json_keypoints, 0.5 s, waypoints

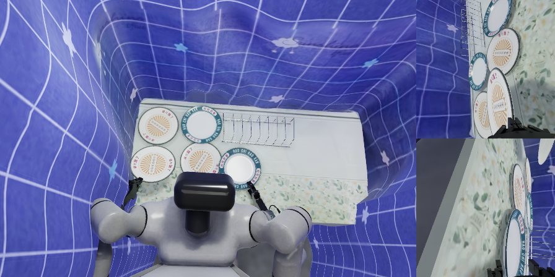R 169 -193 37, 80 36 -49, 44 19 87, 48. L 165 240 126, 77 -38 -52, -52 10 -85, 3. Camera -46 -24 1292, 32 1 -95, 4 -100 0
{"right": {"points": [72.8, -236.6, 95.4, 153.3, -200.1, 7.3, 183.7, -186.9, 67.0]}, "left": {"points": [72.7, 284.8, 188.2, 159.0, 241.0, 116.3, 171.0, 238.6, 135.8]}}

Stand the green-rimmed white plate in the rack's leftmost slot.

{"right": {"points": [73.9, -236.3, 85.9, 154.7, -199.5, -2.0, 185.3, -186.2, 59.3]}, "left": {"points": [72.6, 284.5, 188.2, 159.7, 240.5, 117.6, 170.1, 238.5, 134.5]}}
